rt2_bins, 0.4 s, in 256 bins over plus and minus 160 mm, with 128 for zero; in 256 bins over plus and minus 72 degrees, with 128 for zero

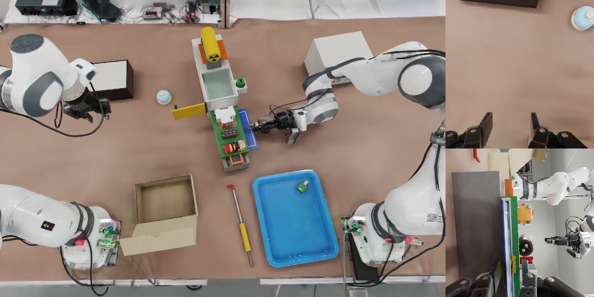R 366 -86 85, -25 97 2, 1 -1 100, 27. L 333 446 253, 0 0 -100, 22 -98 0, 46. Camera -86 18 1053, 35 1 -94, -1 -100 -1

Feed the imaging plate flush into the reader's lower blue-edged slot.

0 128 128 128 128 128 128 176 128 128 127 128 128 128 114
